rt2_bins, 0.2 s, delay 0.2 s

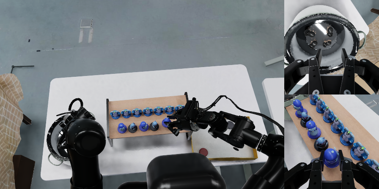R 393 -44 222, 31 62 -72, 88 -47 -2, 30. L 304 384 200, -1 29 -96, -76 63 19, 45. Camera 10 48 1278, 44 3 -90, 1 -100 -2

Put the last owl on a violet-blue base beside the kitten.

0 128 129 124 130 127 133 221 128 128 128 128 128 128 124
